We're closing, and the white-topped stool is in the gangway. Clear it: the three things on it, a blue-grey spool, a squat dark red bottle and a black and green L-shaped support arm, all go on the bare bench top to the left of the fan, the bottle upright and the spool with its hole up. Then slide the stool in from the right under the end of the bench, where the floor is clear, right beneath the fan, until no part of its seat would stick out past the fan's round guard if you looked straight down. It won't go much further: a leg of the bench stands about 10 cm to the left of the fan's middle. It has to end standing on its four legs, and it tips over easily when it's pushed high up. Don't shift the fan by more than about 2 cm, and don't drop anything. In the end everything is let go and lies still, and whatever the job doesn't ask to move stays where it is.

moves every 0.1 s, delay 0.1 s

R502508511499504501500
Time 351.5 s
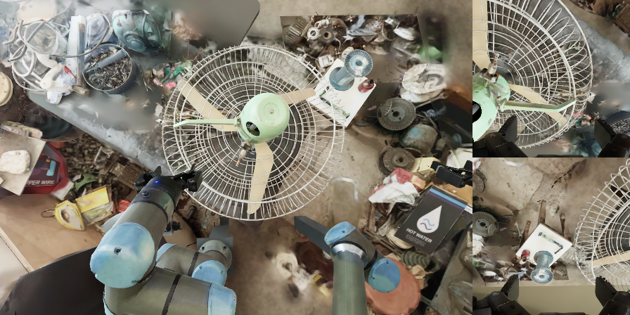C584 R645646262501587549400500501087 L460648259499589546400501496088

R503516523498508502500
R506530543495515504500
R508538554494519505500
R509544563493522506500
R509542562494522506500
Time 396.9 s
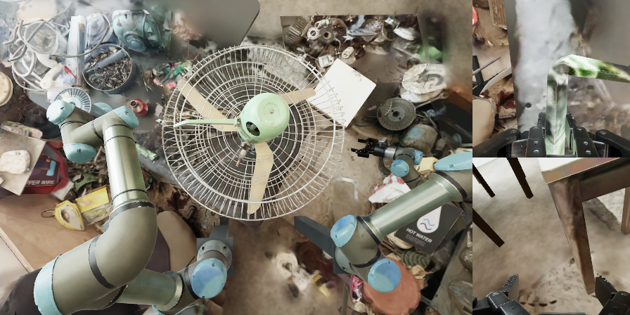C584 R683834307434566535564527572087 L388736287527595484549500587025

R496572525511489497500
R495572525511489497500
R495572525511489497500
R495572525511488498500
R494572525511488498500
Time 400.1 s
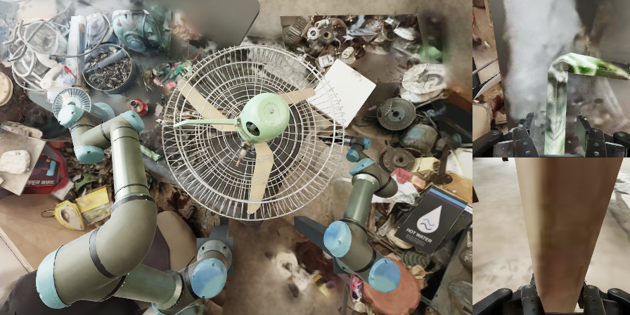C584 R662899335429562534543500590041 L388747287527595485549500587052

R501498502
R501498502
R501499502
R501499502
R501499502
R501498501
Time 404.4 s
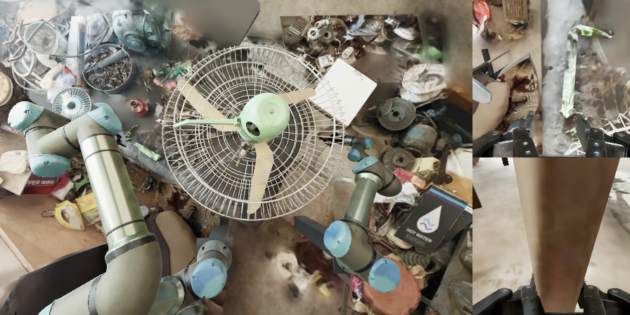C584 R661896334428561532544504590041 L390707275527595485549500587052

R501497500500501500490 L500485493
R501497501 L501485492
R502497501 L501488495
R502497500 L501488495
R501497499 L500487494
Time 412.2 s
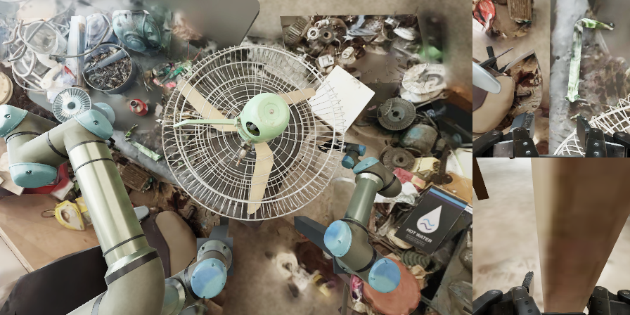C584 R655903323429562533542499591056 L390697270527595485549500587052

R498502495
R498501494499501501500
R498502494
R498502494
R498502496
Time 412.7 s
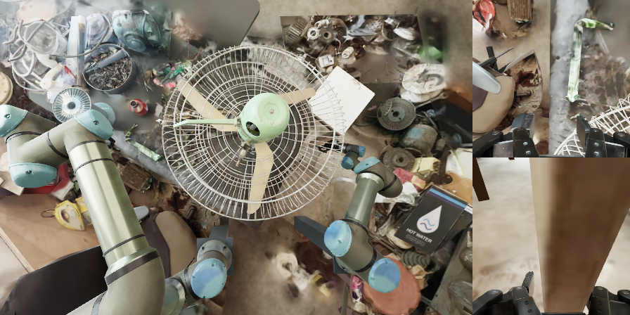C584 R654903322429561533542500591056 L390697270527595485549500587052

R498502495
R498502495
R498502495
R498502496
R498502495
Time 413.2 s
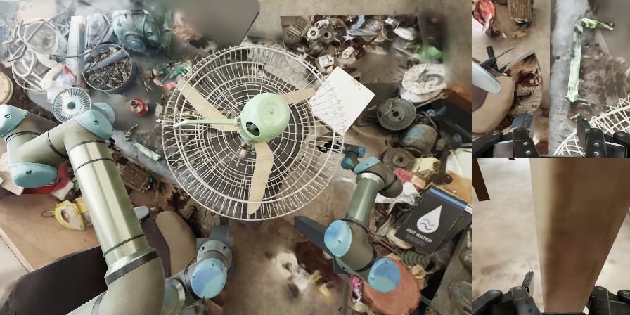C584 R654903322429561534542500591056 L390697270527595485549500587052

R498502495
R498502495
R498502496
R498502496
R499502497
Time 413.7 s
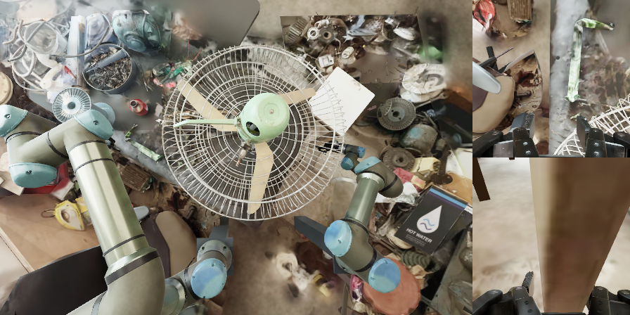C584 R654903321429561534542500591056 L390697270527595485549500587052

R499502497
R499502497
R499502497
R499502497
R499502497
R499502497
R499502497
R499502497
R499502497
R499502497
R498502496500501500500
R498502495
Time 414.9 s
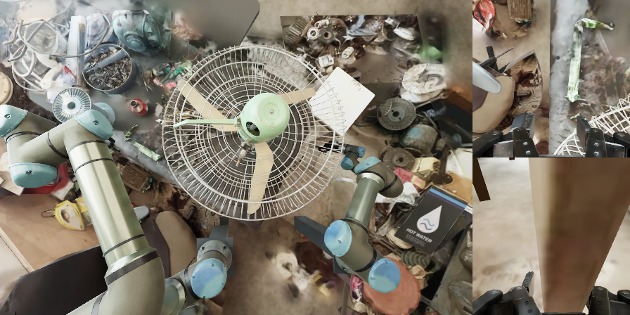C584 R654903321429561534542500591056 L390697270527595485549500587052

R497502494
R497502494
R497502493
R497502492499501500500
R496502491
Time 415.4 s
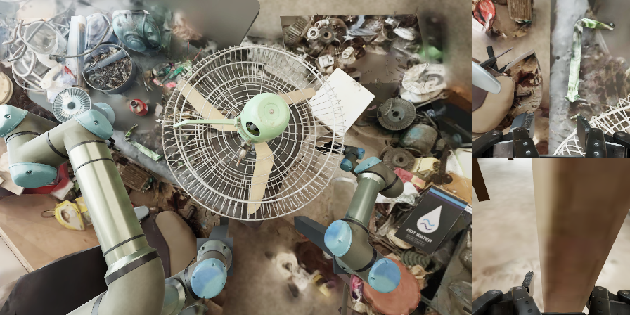C584 R653903320429561535543499590056 L390697270527595485549500587052

R500500500500500500500
R500500500
R504499508
hold
R498502498
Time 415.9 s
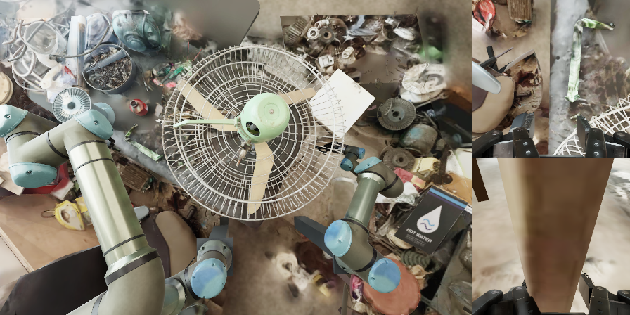C584 R654903321429561535543499590056 L390697270527595485549500587052

R499502498
R499501498
hold
hold
hold
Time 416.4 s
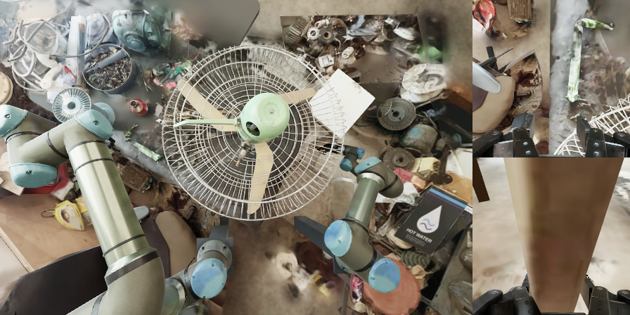C584 R653903320429561535543499590056 L390697270527595485549500587052

hold
R500503499
R499506497
R498509495
R497510493500501500500
R498506495
R498503495
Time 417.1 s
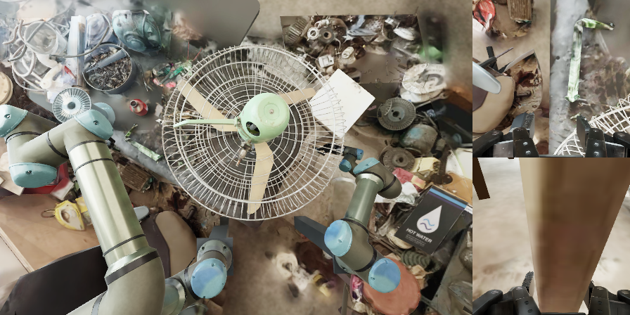C584 R652906319429561535544499590056 L390697270527595485549500587052

R497500495
R498499496
R498499496500501500500
R498499496
R498499495
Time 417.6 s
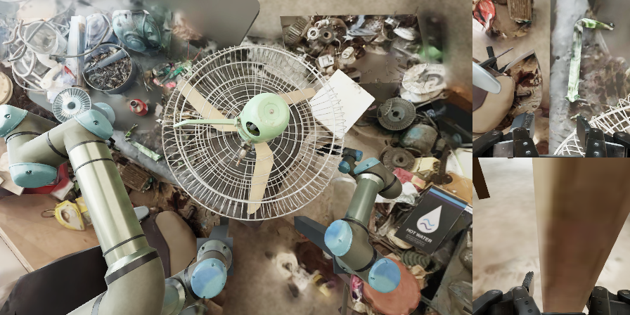C584 R652906317430561536544498590056 L390697270527595485549500587052

R497499494
R497499493500501500500
R496500493
R496500492499502501500
R496500492
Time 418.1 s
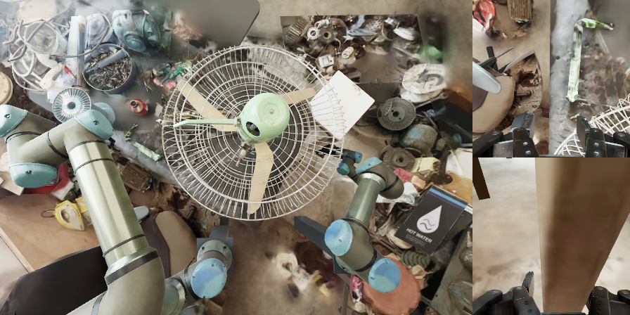C584 R651905315430561537546498589056 L390697270527595485549500587052

R495500491
R495500491500501500500
R495499491
R495499491
R500500500
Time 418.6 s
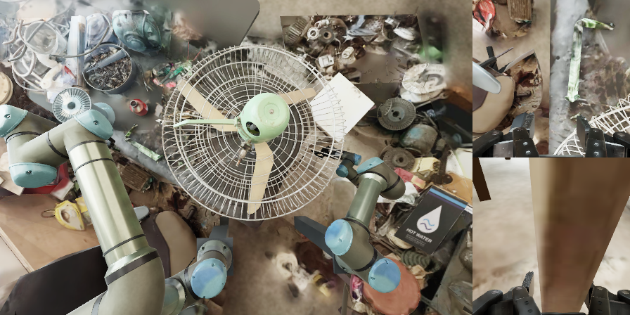C584 R649905313431561538547498588056 L390697270527595485549500587052

R500500500
R506501510
R503500505
R502501504
hold
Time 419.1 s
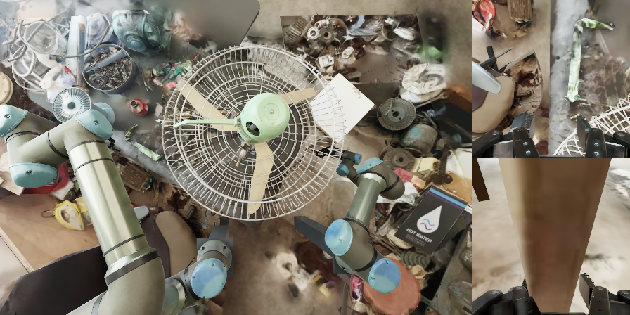C584 R650905314431561538547499588056 L390697270527595485549500587052

hold
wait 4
R498500498
R497500496
R496500494
R498499495501501500500
